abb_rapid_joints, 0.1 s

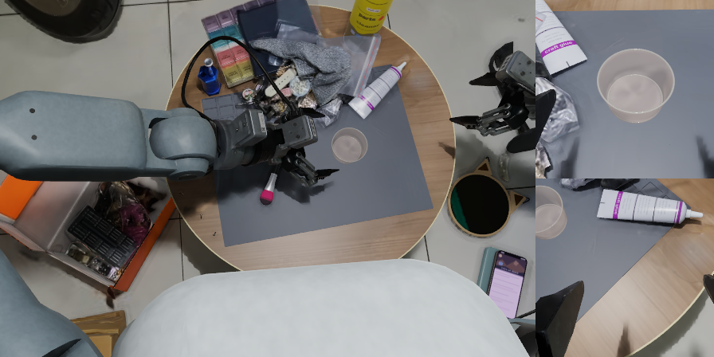R joints -150 11 108 113 46 -29 -50, 377 -336 153, 33 47 -82, 82 -57 0, 76. L joints 151 54 -79 -115 -73 -1 -3, 340 -118 86, 12 -81 -57, -99 -14 -1, 101. Camera 103 15 915, 21 -2 -98, -8 -100 0
T_ROB_R: MoveAbsJ [-150.3,10.6,107.5,112.8,45.9,-29.2,-49.8], vmax, fine, tool0;
T_ROB_R: g_MoveTo 75.7;
T_ROB_L: MoveAbsJ [151.2,54.0,-79.2,-115.2,-72.6,-0.9,-3.3], vmax, fine, tool0;
T_ROB_L: g_MoveTo 101.4;

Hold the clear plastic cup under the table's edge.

T_ROB_R: g_MoveTo 74.7;
T_ROB_L: MoveAbsJ [151.3,54.2,-79.3,-114.9,-72.7,-1.1,-3.3], vmax, fine, tool0;
